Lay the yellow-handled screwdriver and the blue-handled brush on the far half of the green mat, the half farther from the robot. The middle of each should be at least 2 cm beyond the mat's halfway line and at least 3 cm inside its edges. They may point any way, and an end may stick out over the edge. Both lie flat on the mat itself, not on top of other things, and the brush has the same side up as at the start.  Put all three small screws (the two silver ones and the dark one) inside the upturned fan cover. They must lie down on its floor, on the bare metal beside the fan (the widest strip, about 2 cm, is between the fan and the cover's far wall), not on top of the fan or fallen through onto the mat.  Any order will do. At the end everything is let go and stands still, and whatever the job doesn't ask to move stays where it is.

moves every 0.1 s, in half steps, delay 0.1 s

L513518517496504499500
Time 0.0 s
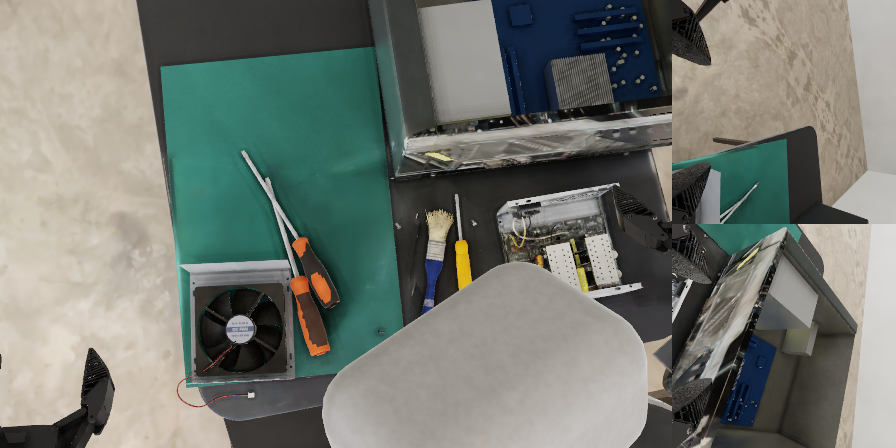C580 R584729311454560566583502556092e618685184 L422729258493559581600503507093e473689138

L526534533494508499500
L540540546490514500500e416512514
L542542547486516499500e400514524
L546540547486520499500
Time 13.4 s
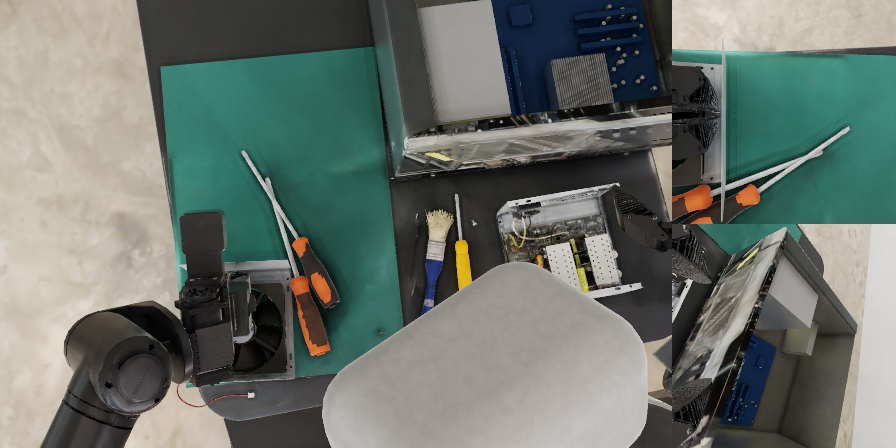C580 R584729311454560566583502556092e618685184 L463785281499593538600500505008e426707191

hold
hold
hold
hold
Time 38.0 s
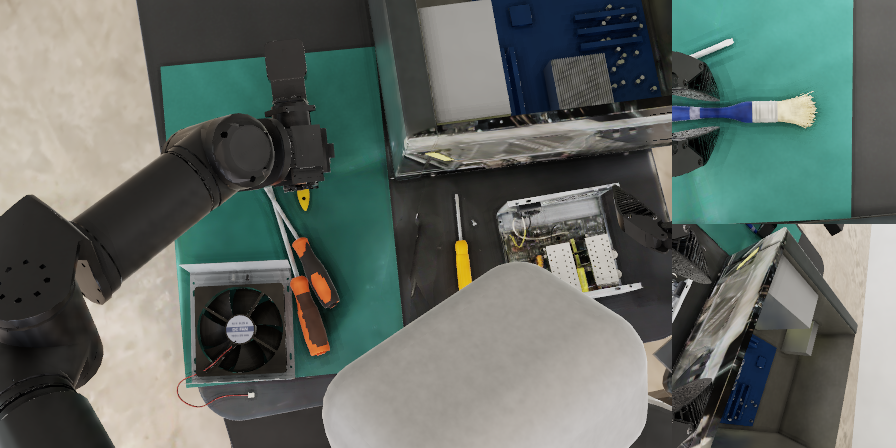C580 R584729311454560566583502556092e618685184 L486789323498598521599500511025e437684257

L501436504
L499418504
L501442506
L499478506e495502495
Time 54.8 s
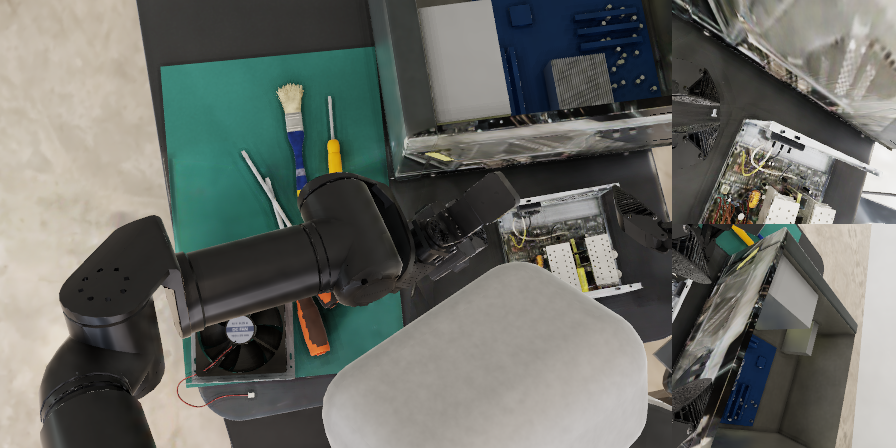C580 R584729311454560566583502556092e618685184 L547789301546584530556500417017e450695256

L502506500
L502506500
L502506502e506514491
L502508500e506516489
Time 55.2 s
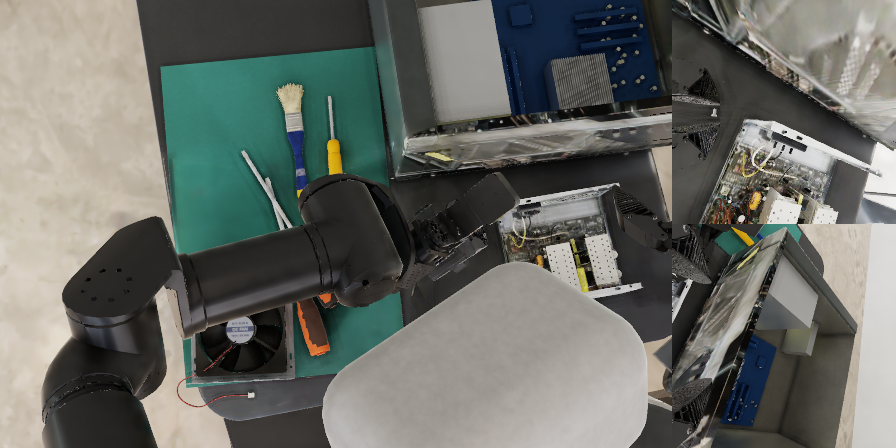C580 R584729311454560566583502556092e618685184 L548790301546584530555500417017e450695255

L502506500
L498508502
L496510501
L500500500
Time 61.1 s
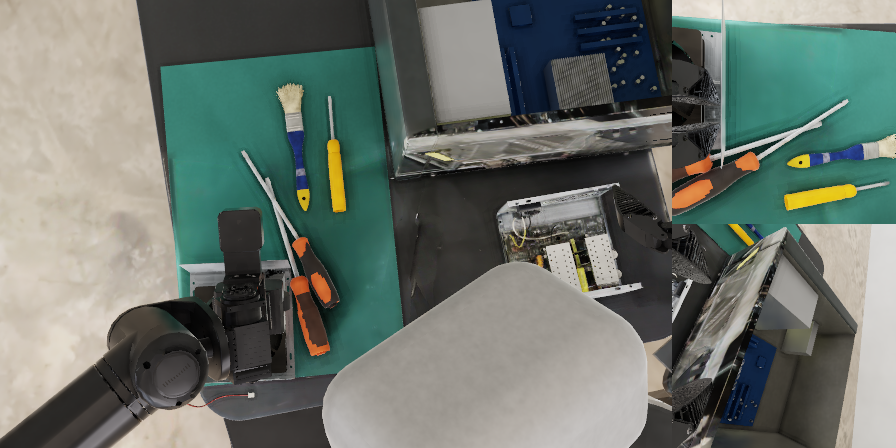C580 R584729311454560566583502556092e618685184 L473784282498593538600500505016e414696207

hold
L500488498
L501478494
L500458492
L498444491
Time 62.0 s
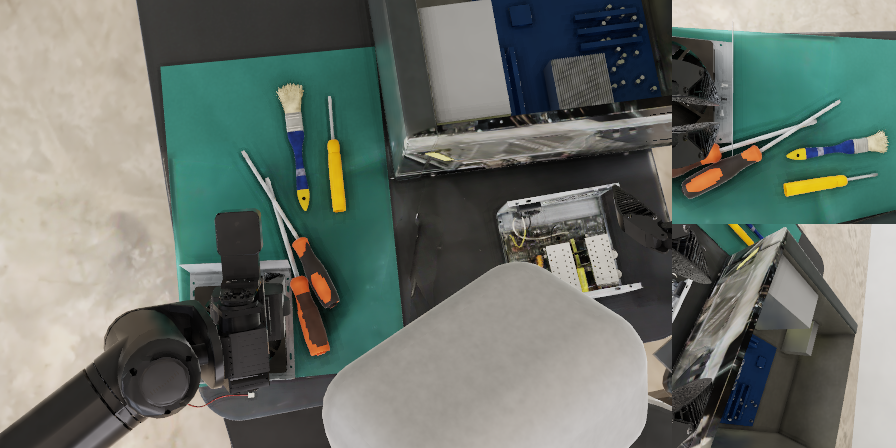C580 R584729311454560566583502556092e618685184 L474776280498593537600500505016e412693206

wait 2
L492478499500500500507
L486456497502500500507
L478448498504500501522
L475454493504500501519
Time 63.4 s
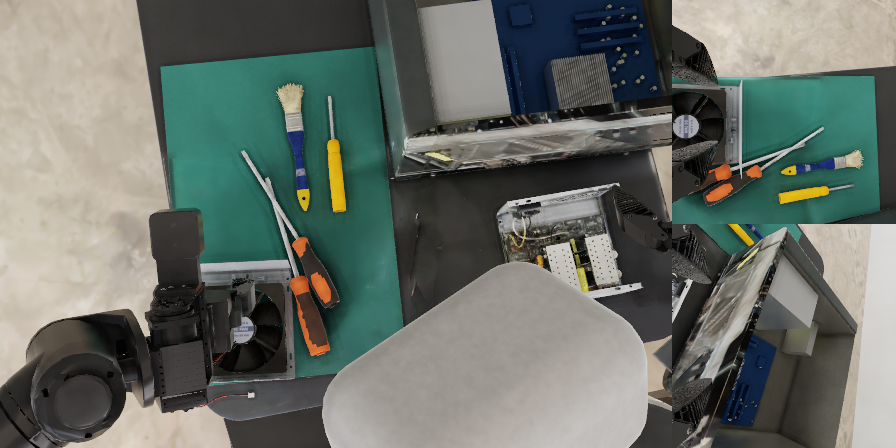C580 R584729311454560566583502556092e618685184 L461756276498593537600500505055e402676199

hold
hold
hold
hold
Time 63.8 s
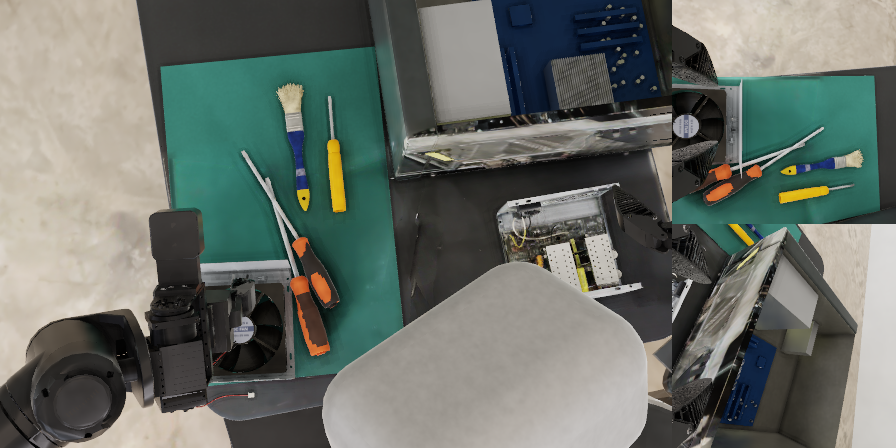C580 R584729311454560566583502556092e618685184 L462756276498593537600500505055e402676199

hold
hold
hold
hold
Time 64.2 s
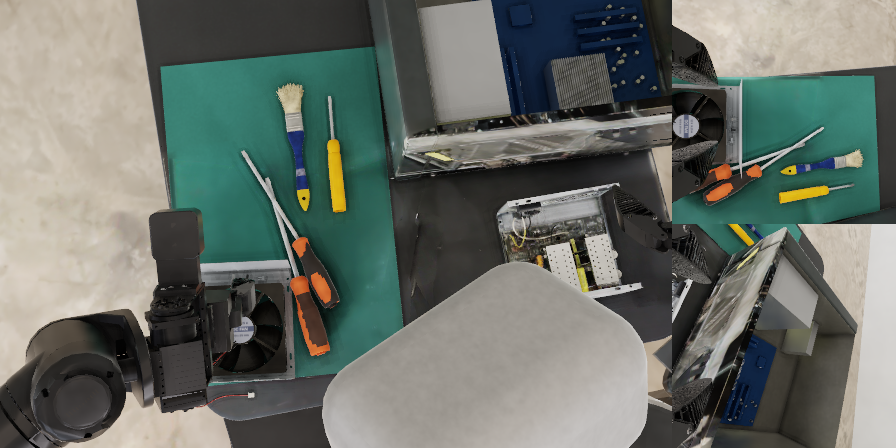C580 R584729311454560566583502556092e618685184 L462756276498593537600500505055e402676199

hold
hold
hold
hold
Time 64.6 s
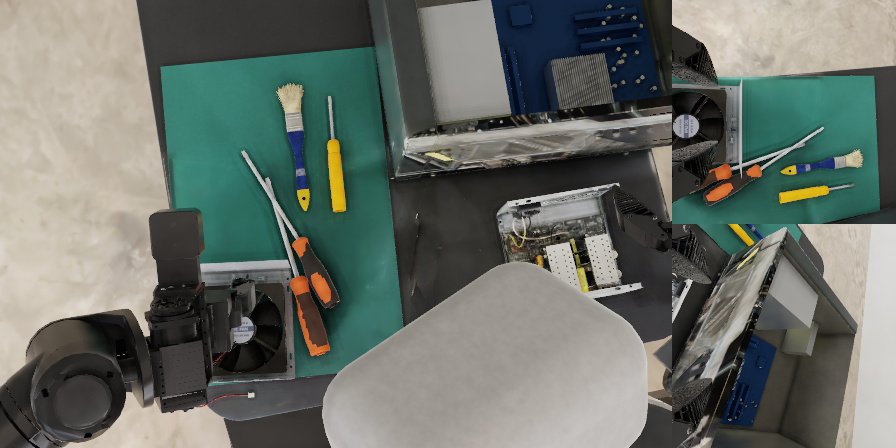C580 R584729311454560566583502556092e618685184 L462756276498593537600500505055e402676199

done
